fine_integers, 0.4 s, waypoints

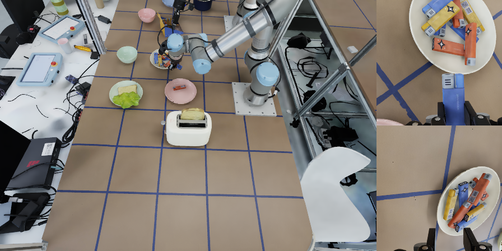R 530 -84 156, 27 48 -84, -14 88 46, 34. L 496 206 106, 0 -46 -89, -52 -76 39, 25. Camera 456 1138 999, -4 -49 -87, -100 -1 5
53010,-8397,15614,-1024,27541,6999,3429,49613,20618,10602,25775,-7263,1793,2478

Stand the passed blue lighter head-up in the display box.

51973,-1404,16811,218,27158,9186,3452,50687,15142,12417,21949,-13201,4414,20
